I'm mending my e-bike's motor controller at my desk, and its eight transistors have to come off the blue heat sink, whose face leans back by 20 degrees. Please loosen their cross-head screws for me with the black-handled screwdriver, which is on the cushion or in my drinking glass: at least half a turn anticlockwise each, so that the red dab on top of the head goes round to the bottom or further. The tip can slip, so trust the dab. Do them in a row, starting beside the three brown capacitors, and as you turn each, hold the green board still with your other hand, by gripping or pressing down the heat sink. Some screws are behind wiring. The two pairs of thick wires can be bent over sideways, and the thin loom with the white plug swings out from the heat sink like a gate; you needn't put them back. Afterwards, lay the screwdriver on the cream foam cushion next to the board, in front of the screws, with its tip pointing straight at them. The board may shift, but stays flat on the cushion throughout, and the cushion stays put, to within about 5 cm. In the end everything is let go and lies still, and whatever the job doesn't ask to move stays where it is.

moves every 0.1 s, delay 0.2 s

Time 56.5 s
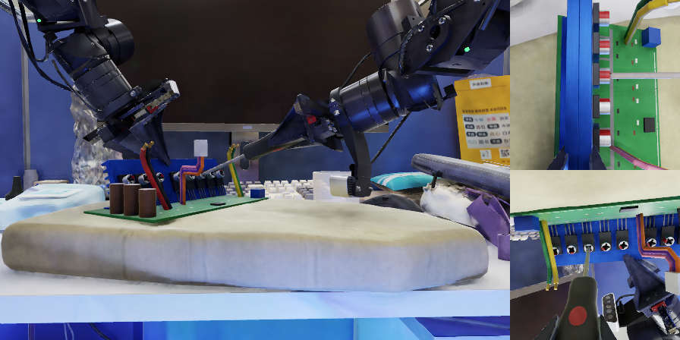C503 R506500373421537548445491417026 L467507381553580528579466450016

R498499501 L506505492497503501490
R498499501 L506506491497503501490
R498499501 L506506491498503501490
R498499501 L506506492498503501490
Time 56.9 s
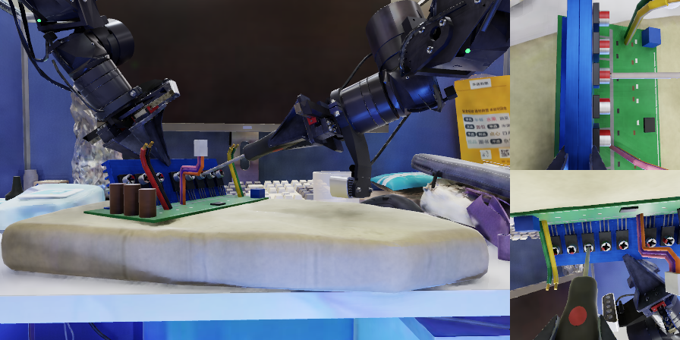C503 R506500373421537549445491417026 L467507381553580528579466450016

R498500501 L506506492497503501490
R498500501 L506506492497503501490
R497500502517493488490 L506505491497503501490
R496500502534485476490 L506506491497503501490
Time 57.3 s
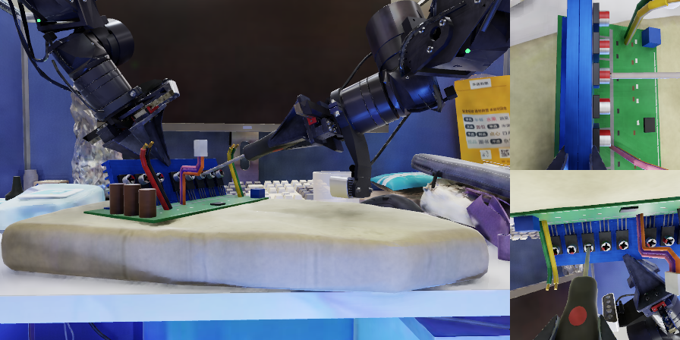C503 R506500373421537549445491417026 L467507381553580528579466450016

R496500502563473457490 L506506491497503501490
R496501501584464445490 L506506491497504501490
R496501501604456433490 L506506491498504501490
R496502501615451426490 L506505491498504501490
